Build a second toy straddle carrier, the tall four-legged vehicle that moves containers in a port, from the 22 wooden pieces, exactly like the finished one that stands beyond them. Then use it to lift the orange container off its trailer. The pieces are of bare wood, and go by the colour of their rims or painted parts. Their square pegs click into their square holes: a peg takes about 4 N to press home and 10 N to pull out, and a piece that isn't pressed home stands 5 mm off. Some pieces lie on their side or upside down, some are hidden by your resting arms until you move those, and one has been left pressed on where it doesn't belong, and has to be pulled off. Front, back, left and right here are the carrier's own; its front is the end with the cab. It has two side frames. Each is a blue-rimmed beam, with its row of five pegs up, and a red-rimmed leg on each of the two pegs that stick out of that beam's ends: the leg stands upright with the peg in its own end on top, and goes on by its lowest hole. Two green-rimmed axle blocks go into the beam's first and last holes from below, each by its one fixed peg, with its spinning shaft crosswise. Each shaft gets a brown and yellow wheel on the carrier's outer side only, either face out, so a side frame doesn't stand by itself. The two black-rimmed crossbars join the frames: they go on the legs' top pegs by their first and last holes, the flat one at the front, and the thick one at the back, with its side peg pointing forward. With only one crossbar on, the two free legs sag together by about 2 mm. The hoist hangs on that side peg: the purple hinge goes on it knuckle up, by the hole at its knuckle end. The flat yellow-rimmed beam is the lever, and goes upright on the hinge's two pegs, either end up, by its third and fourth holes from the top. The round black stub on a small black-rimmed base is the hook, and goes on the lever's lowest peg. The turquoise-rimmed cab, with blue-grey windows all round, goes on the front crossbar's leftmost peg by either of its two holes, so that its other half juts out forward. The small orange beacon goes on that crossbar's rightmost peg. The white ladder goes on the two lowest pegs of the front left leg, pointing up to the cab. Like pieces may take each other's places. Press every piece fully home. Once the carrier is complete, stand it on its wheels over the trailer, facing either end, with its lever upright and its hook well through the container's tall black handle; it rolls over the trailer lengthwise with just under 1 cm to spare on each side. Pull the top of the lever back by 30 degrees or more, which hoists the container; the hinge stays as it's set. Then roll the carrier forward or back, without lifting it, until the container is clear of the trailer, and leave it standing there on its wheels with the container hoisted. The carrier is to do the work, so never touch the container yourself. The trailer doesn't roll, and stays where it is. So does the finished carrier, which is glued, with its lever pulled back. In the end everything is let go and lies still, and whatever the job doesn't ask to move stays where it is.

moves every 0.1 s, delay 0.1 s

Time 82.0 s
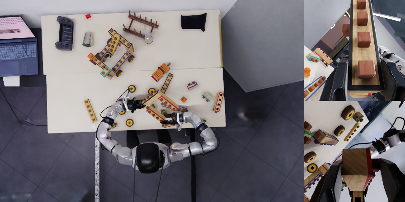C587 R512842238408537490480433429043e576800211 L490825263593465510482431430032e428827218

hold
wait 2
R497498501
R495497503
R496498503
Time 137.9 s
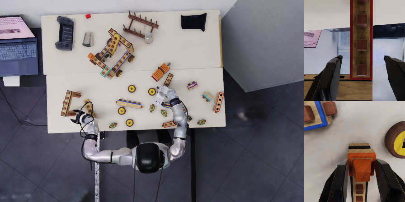C587 R514868281498600498410499543031e535810244 L371853246416550521476501403051e414808195

R503503502
R502503501
R503502502
R502502501
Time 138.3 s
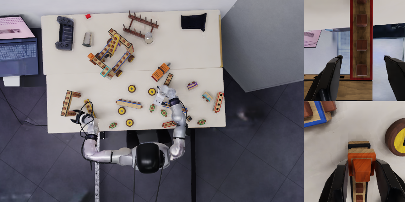C587 R514868282498600498410499543031e533811244 L371853246416550521476501403051e414808195

R501502500
R501502498
R500502497
R500502497
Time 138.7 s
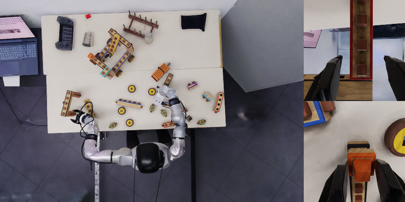C587 R514868281498600498410499543031e533811244 L371853246416550521476501403051e414808195

R501503497
R503502498
R503502498
R504503499
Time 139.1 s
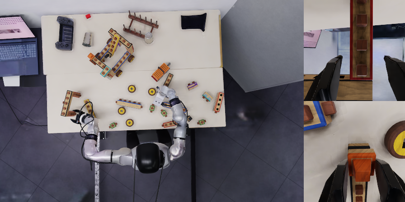C587 R514868281498600498410499543031e535810244 L371853246416550521476501403051e414808195

R504503499
R505502501
R505502501
R504503502
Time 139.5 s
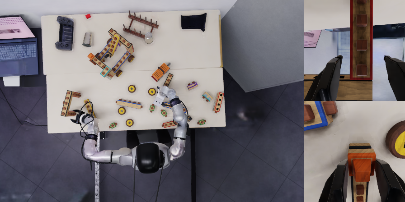C587 R515868281498600498410499543031e535811244 L371853246416550521476501403051e414808195

R502503502
R501503500
R502503499
R501504498
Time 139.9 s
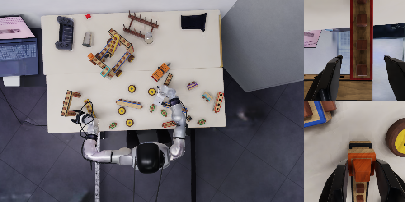C587 R514868281498600498410499543031e534811244 L371853246416550521476501403051e414808195

R502505499
R502505499
R502504499
R502503499
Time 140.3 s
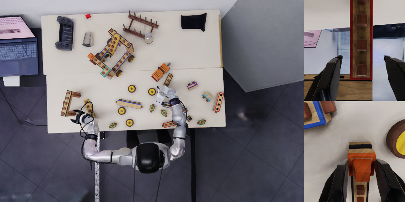C587 R514869281498600498410499543031e534811244 L371853246416550521476501403051e414808195

R502503499
R502502499
R502502499
R501502500
R502501500
R502500501
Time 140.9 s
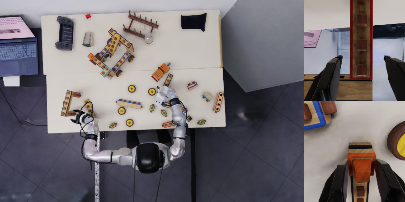C587 R514870281498600498410499543031e534812244 L371853246416550521476501403051e414808195

hold
hold
hold
hold
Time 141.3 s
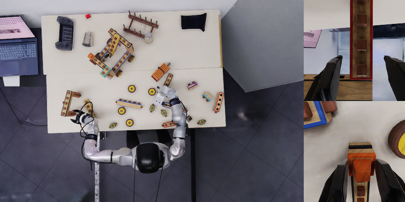C587 R515870281498600498410499543031e534812244 L371853246416550521476501403051e414808195

R500504498500500499490
R501508497499500498490
R501509496
R503510496
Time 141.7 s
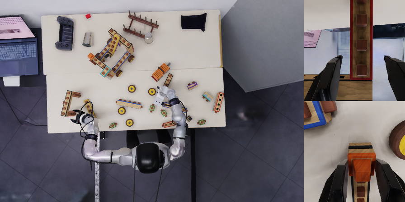C587 R515871281500600499410500544031e534812244 L371853246416550521476501403051e414808195

R501507496
R502506496
R502506496
R502506496
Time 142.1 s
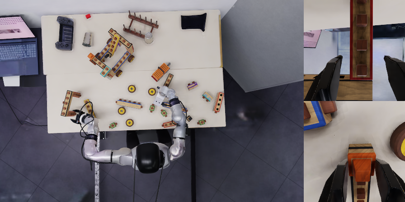C587 R515871281499600499410500544031e534812244 L371853246416550521476501403051e414808195

R501503498
R500501499499500500490
R500500500
R499499500500500501490
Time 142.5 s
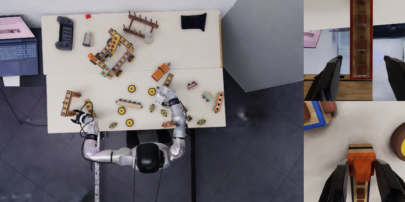C587 R515871281500600498410501543031e533812244 L371853246416550521476501403051e414808195

hold
hold
hold
hold
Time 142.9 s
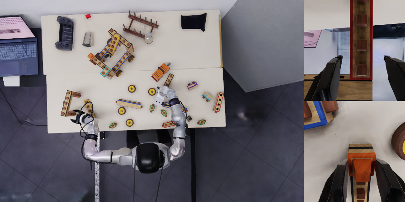C587 R515871281500600498410501543031e534812244 L371853246416550521476501403051e414808195

R499499500500500501522
R499499500500500501522
R499499500500500501518
hold
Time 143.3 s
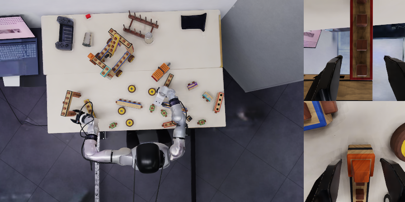C587 R515871281499600498410500543051e534812244 L371853246416550521476501403051e414808195

hold
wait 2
R500493500
R500485500
R501474500500500499532
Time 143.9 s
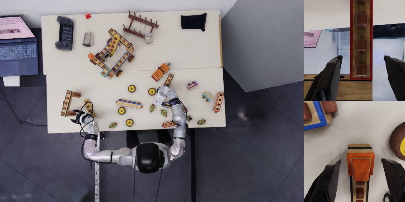C587 R515869281499600499410499544052e536810243 L371853246416550521476501403051e414808195

R501467499501500499532
R522471496504502497519
R542478492507504495500
R556487489510504493500
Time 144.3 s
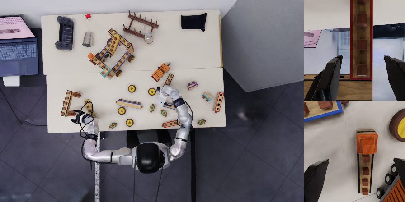C587 R525858281502600503413500549082e546803241 L371853246416550521476501403051e414808195

R556493489512503491500
R558498491512503491500
R561503491512504491500
R563506492512504490500
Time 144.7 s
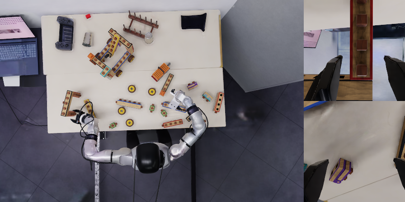C587 R547856277512598516417501555082e563798231 L371853246416550521476501403051e414808195

R563508492512504490500
R563511493512504490500
R565514494512505490500
R558515496511504491500
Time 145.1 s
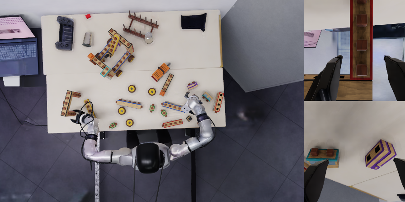C587 R571860274523593528422501562082e571797221 L371853246416550521476501403051e414808195

R552516496510504492500
R541512498508503493500
R532509499506503494500
R519504500503501496500
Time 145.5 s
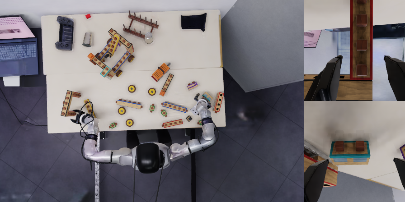C587 R585865273531588536425499566082e573798217 L371853246416550521476501403051e414808195

R512501499502501497500
R506500499
R505501499
R504501498
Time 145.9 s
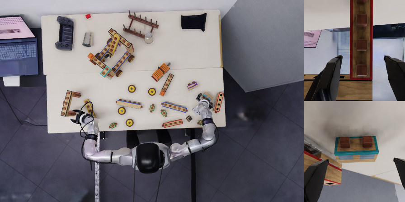C587 R586865273532587538425499566082e574799217 L371853246416550521476501403051e414808195

R504501498
R503500499
R502500500
hold
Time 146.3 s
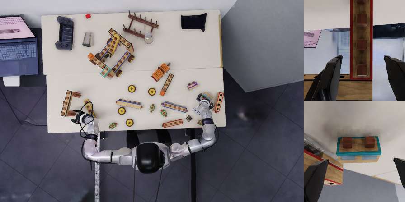C587 R587866272533587537425500566082e574799217 L371853246416550521476501403051e414808195

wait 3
R502502502
R504505503
R506512506
R506517507500499499500
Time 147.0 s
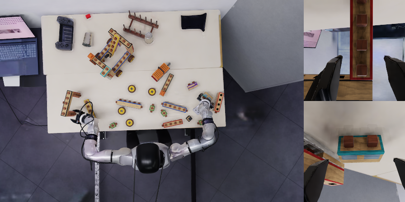C587 R589868274533587538425500566082e573801219 L371853246416550521476501403051e414808195

R508518507
R509516507
R508512506
R507509503
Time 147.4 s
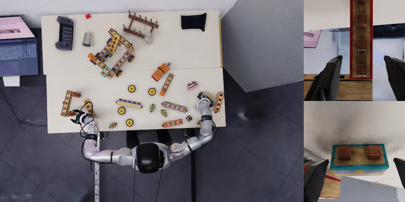C587 R590873276533586538425500566082e572804222 L371853246416550521476501403051e414808195

R505504500500501500460
R502502499499500500460
R500501499499500500460
R500501499499500500460
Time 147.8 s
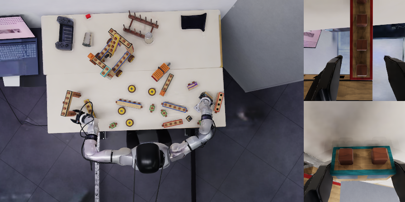C587 R591874277533586538425500566063e571806223 L371853246416550521476501403051e414808195

R499501499499500500460
R499501499500500500460
hold
hold
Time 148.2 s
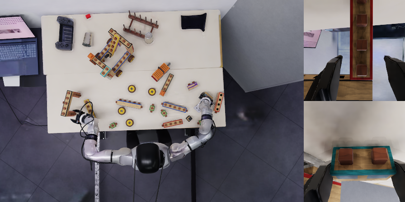C587 R591874277534586538425500566063e571806223 L371853246416550521476501403051e414808195

hold
hold
R500494499
R500487499
R496478501501503503490
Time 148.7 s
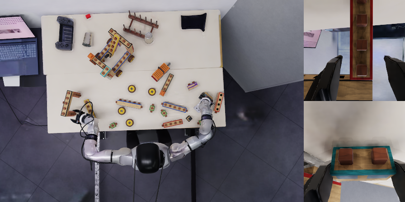C587 R591873276533587538425500566063e571804222 L371853246416550521476501403051e414808195

R492473502504506505490
R480476505509515513490
R469480507514522520490
R463483510518527524490
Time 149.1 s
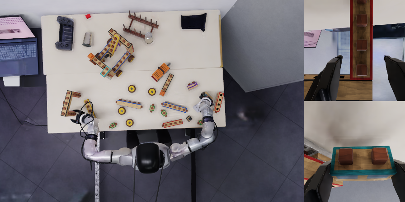C587 R586865277529587540436487575063e573801219 L371853246416550521476501403051e414808195

R463484510518529525490
R465486511518530525490
R467486513518530525490
R469487514518530525490
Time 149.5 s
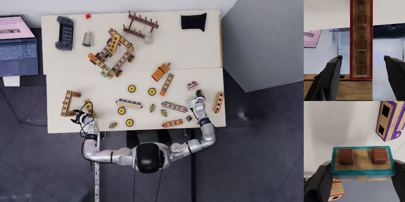C587 R573861280518585550478454586063e573800218 L371853246416550521476501403051e414808195

R469488515518530525490
R468490515518530525490
R470490516518530525490
R472491517518530525490
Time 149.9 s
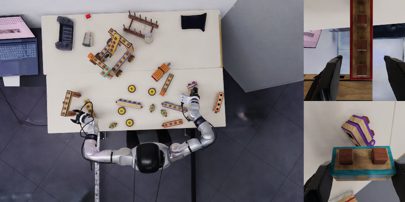C587 R562859285514578561525438574063e572804221 L371853246416550521476501403051e414808195

R472490518518530525490
R473490519518530524490
R475489520518530524490e487536512
R477489521518530524490e484540510
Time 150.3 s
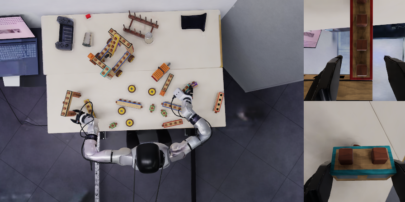C587 R551860290515570569565440547063e567815226 L371853246416550521476501403051e414808195

R479487522519530525490
R481485525520531524490
R481490525520531524490
R483493526519531524490
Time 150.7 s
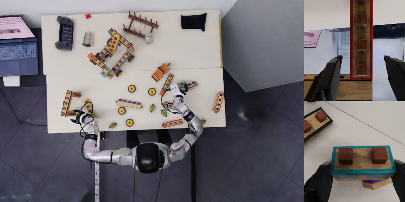C587 R542859297522561576590457508063e557827229 L371853246416550521476501403051e414808195

R485495526519531524490
R487498527519531524490
R487498529520531523490
R492499525517525518490
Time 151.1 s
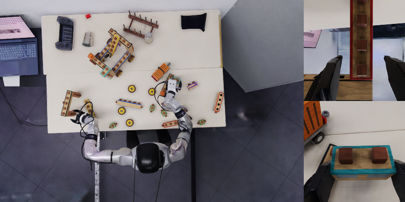C587 R534863305533555577594487469063e545834232 L371853246416550521476501403051e414808195

R496501520514520513490
R500502513509511507490
R499501508506504503490
R499496505504500500490
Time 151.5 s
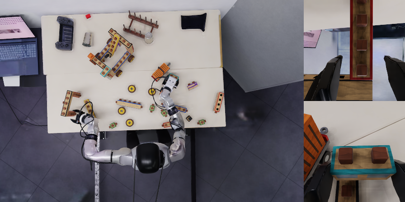C587 R535866308540552575589497455063e537835233 L371853246416550521476501403051e414808195

R494494504504498500490
R494494503503498500490
R493493503503498500490
R493493503502498500490
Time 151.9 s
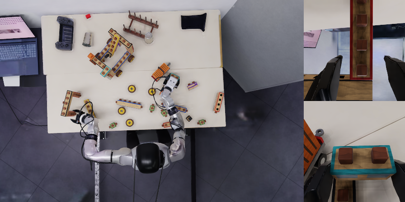C587 R536866309540552576589498455063e537835233 L371853246416550521476501403051e414808195

R493493503
R494493503
R496494503
R497496502
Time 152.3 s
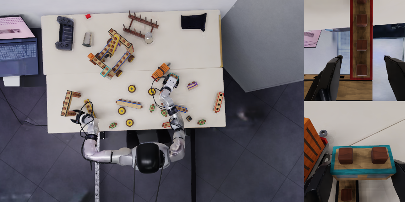C587 R534865309539550577590498456063e537835233 L371853246416550521476501403051e414808195

hold
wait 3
R499502499
R499504499500500502490
R499505499
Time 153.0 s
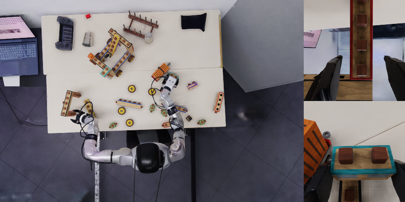C587 R533864309538550578590499456063e537835233 L371853246416550521476501403051e414808195

R501507499
R502508499
R503507499
R503506498
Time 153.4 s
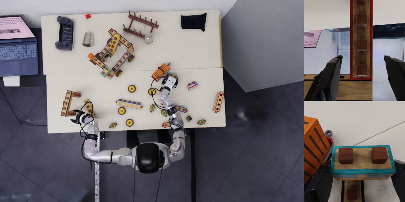C587 R533866310537551578590500456063e536835233 L371853246416550521476501403051e414808195

R502505499
R502505499
R502506499
R502505499
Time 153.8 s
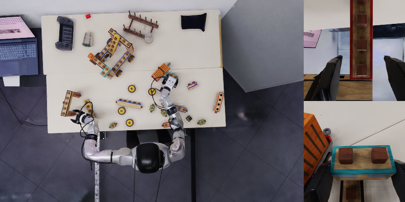C587 R533866309537551578590500456063e536836233 L371853246416550521476501403051e414808195

R502505499
R502506499
R502507499
R501507498
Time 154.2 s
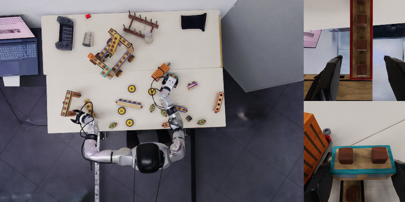C587 R533867310538550578590501456063e536836233 L371853246416550521476501403051e414808195

R501507497
R501507497
R501507497
R501507497
R501507497
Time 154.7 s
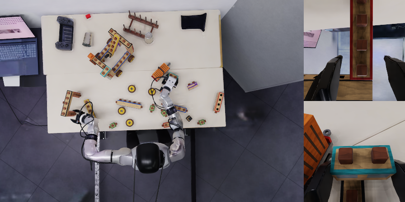C587 R533867310538549578590501456063e535836233 L371853246416550521476501403051e414808195

R501506497
R501506497
R501506497
R501505498
R501505498
R501504498
R501504497
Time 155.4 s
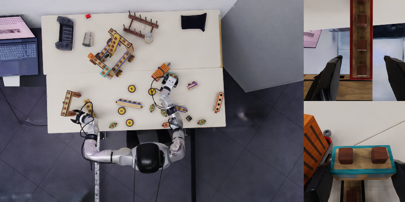C587 R533867310538549579590501456063e535836233 L371853246416550521476501403051e414808195

R501504497
R501504497
R501504498
R501504498
R501504498
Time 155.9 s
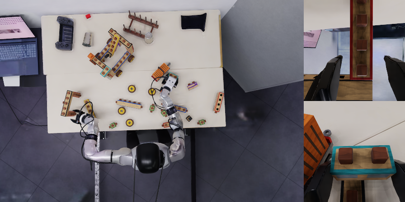C587 R533867310538549579590501456063e536836233 L371853246416550521476501403051e414808195

R501504498
R501504498
R501500498
R501497498
R501494498
R501491499
R501492500
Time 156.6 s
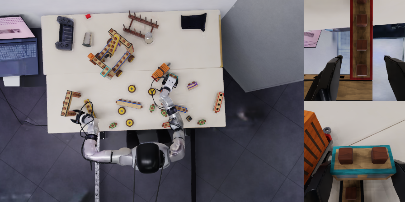C587 R533867309537551577590499457063e536836233 L371853246416550521476501403051e414808195

R501493502
R502494503
R502494503
R501495503
R502495503
R502495503
